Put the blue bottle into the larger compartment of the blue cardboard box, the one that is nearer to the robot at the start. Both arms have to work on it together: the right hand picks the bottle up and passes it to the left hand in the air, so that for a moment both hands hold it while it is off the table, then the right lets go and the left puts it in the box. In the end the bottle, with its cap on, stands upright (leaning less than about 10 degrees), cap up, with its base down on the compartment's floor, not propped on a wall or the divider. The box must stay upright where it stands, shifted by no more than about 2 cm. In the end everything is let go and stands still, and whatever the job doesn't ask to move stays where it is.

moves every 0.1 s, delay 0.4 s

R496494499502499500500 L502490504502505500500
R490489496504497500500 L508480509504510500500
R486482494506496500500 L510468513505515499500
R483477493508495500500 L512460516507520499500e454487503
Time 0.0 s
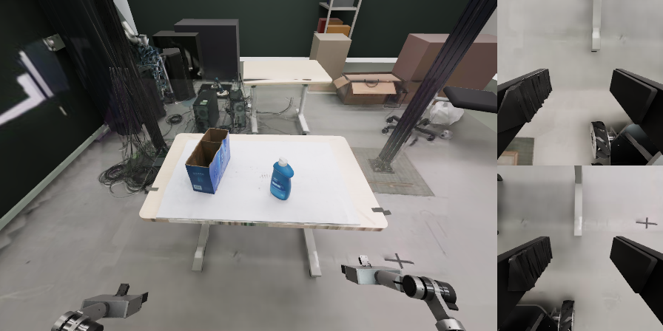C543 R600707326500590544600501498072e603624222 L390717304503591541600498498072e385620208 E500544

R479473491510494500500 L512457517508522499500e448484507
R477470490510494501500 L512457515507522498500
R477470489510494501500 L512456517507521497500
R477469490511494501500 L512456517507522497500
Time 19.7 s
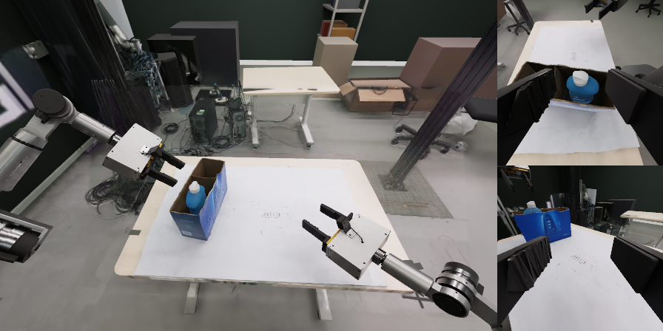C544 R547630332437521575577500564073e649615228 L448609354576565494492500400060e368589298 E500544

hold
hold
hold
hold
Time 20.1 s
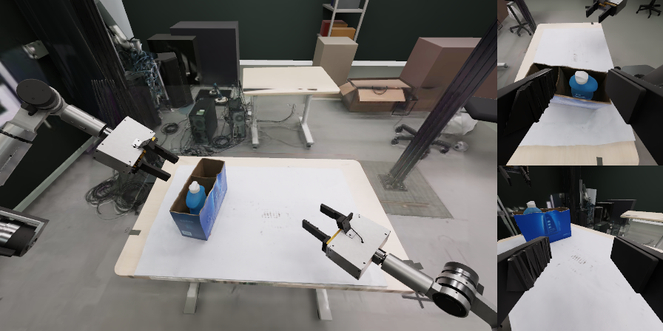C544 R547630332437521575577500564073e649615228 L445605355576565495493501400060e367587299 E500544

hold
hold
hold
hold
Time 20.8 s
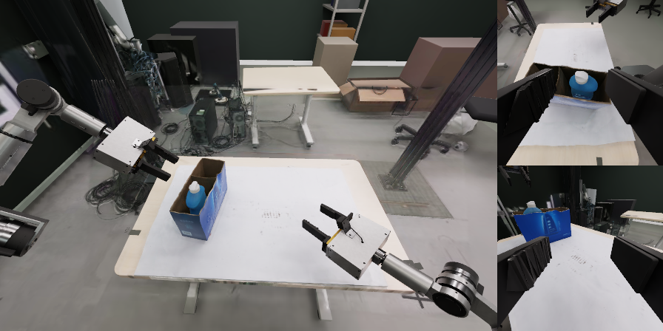C544 R547630332437521575577500564073e649615228 L445605355576565495493501400060e367587299 E500544

done
